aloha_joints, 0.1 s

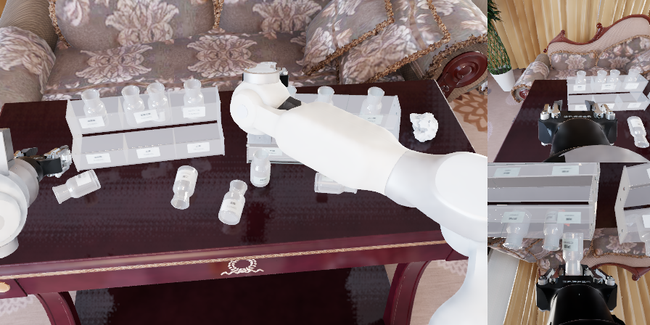R joints 39 71 -76 68 -53 13 -55, 827 -90 184, 88 -13 -45, 12 99 -6, 31. L joints 122 16 -95 -120 -122 22 -53, 581 320 200, 85 7 -53, 9 -100 0, 54. Camera -3 -11 838, 65 -2 -76, -2 -100 1
[2.124, 0.276, -1.653, -2.099, -2.137, 0.375, -0.929, 0.52, 0.689, 1.243, -1.333, 1.188, -0.927, 0.223, -0.960, 0.30]

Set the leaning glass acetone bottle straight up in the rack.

[2.124, 0.276, -1.653, -2.099, -2.137, 0.375, -0.929, 0.53, 0.668, 1.149, -1.385, 1.397, -1.126, -0.033, -0.949, 0.00]
